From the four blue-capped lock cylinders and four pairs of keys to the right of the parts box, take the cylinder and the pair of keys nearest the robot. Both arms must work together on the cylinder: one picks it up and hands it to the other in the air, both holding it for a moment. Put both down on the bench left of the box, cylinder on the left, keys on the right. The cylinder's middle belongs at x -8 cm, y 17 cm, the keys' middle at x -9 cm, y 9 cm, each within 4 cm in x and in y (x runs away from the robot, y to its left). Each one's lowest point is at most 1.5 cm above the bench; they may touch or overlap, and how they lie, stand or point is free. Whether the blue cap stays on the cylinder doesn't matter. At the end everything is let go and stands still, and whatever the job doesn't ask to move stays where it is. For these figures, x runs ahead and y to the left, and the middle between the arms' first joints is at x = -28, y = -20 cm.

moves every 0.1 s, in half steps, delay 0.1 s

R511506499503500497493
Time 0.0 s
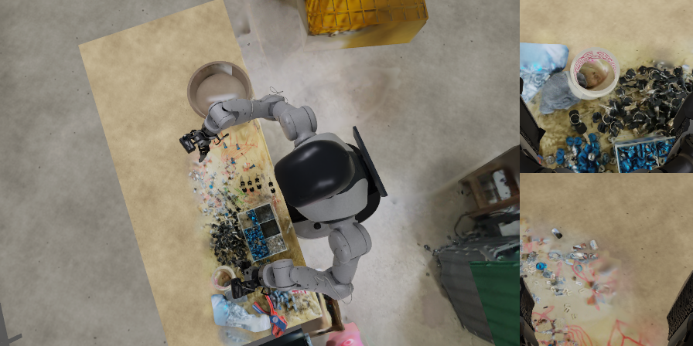C580 R418820330437561453441501581121e514828388 L468813196421559485480498598121e579824188

R521510497506500493493
R543522495512498487483e509468546
R560532493515498481487e509454558
R578544496523498477480
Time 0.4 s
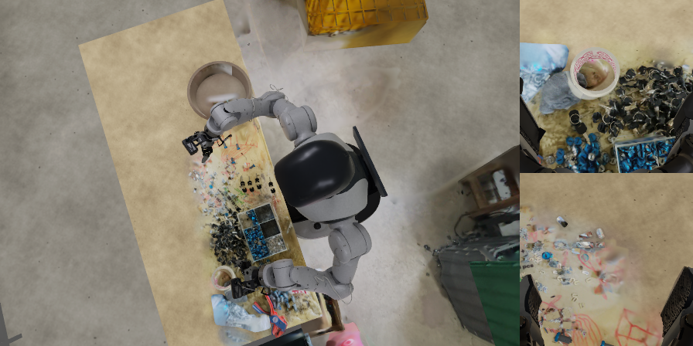C580 R424823329441568456441502581107e514825392 L468813196421559485480498598121e579824188

R589548492524496473486
R592548487524496473479e494436554
R592548489524496473486e482408568
R594550496527496474480
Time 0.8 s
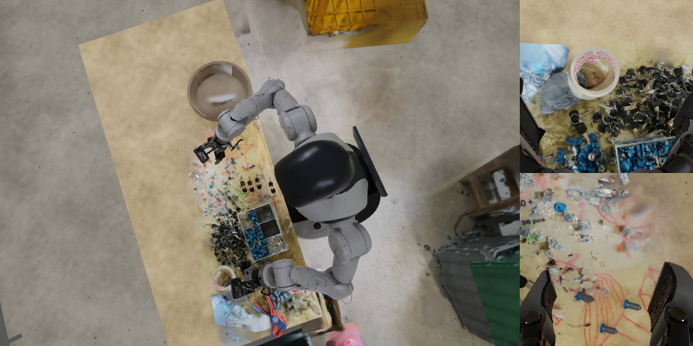C580 R442832327456583466441502581083e513816401 L468813196421559485480498598121e579824188

R594550496526496472486
R595548492525494469479e448402526
R590546497527496470486e435406510
R585544500528496472480
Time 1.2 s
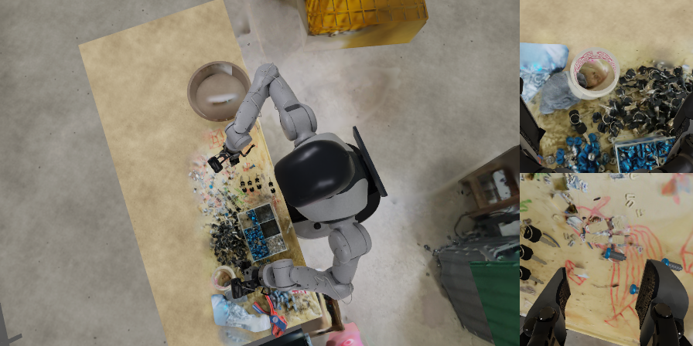C580 R462843325477595480440503580058e506799408 L468813196421559485480498598121e579824188

R586542496526496472486
R582538495523496475487
R582538497523498477493e433456464
R563528496519498482500e447468467
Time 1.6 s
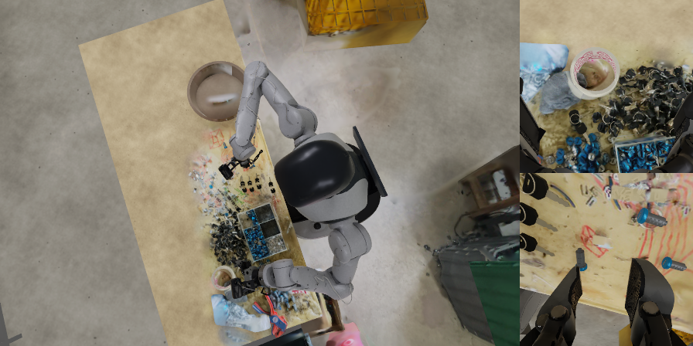C580 R477850324495600493439502579039e495789405 L468813196421559485480498598121e579824188

R542518497513496489500e460480473
R515506498505496497500
hold
hold
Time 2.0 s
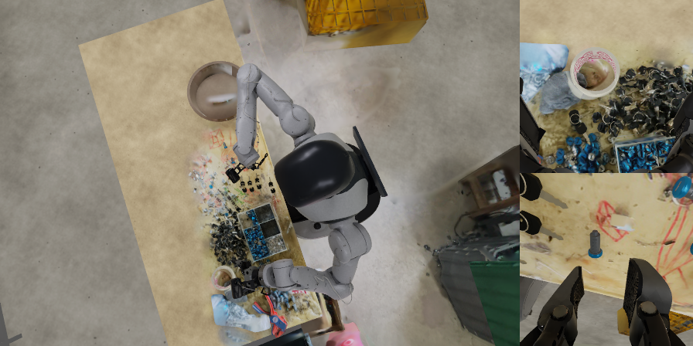C580 R484854323501600500438500579037e489786401 L468813196421559485480498598121e579824188

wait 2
R498520491499502502500
R496536484499504502500
R501530488
R503526490
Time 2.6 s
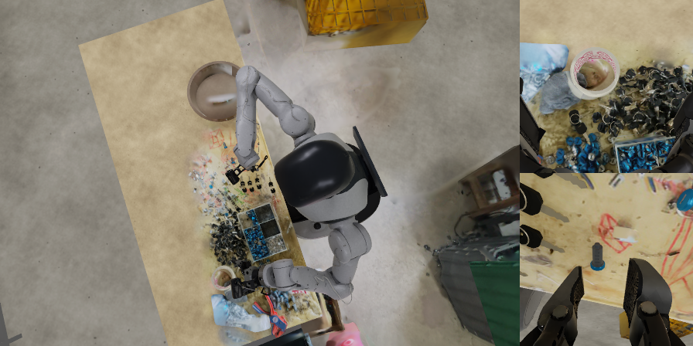C580 R483858322500600500439500579037e487787400 L468813196421559485480498598121e579824188

R498526491500502500500e487496488
R500526494e487492488
R495518497
R497514495500502500500
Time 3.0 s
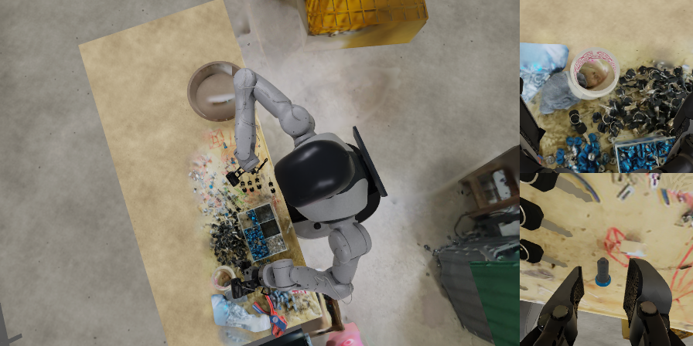C580 R483862320500600500440500580037e485787398 L468813196421559485480498598121e579824188

R499512498
R502514499
R502514499
R501514498e491492494
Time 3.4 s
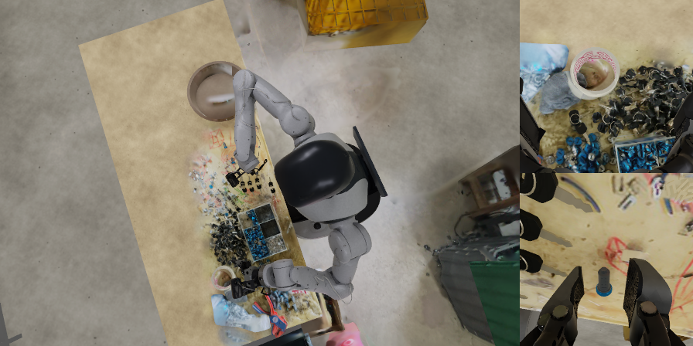C580 R483865319500600500441500581037e485788397 L468813196421559485480498598121e579824188

R498514499e491490494
R496506501
hold
hold
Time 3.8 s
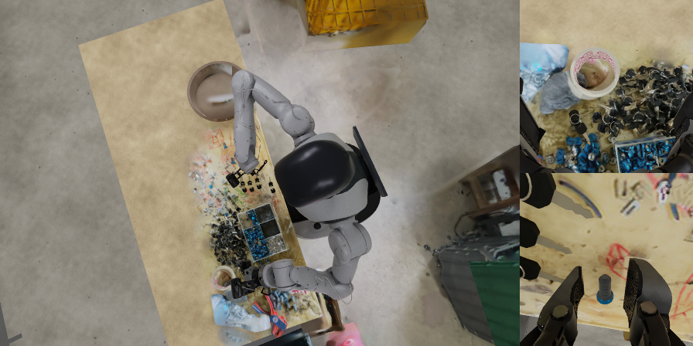C580 R483866319500600500441500580037e484787396 L468813196421559485480498598121e579824188

hold
R500500500500502500464
R500500500500502500464
R500500500500500500477
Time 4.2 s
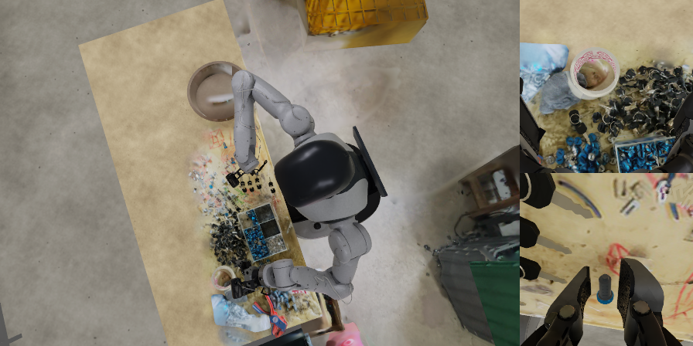C580 R483866319500600500441500581019e484787396 L468813196421559485480498598121e579824188

R500500500500500500487
R500500500500500500487
R500500500500500500487
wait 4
R499490498 L500502506502502501495
R497482497 L500504515502502501495
R490466483493500504490 L501510535506506500484e507484483
